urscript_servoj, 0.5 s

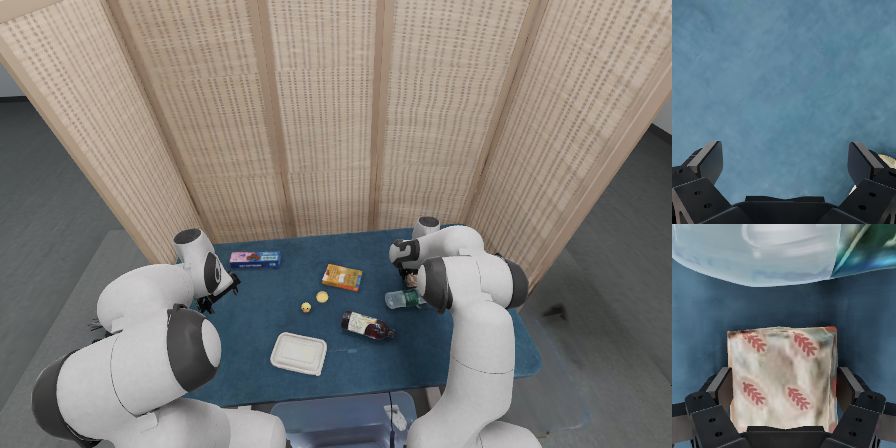R joints -2 40 0 -105 0 145 125, 643 -270 15, 0 0 -100, -14 99 0, 69. L joints -1 -10 24 -147 5 137 102, 407 416 187, 0 0 -100, -78 62 0, 85. Camera -121 -5 1103, 70 5 -71, 4 -100 -3
servoj([-0.0354, 0.7014, 0.0054, -1.8260, -0.0066, 2.5245, 2.1881]) # right
rq_move(49) # right
servoj([-0.0257, -0.1671, 0.4137, -2.5597, 0.0914, 2.3995, 1.7793]) # left
rq_move(0) # left

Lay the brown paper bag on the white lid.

servoj([-0.0383, 0.6760, 0.0074, -1.8368, -0.0078, 2.5098, 2.1864]) # right
rq_move(169) # right
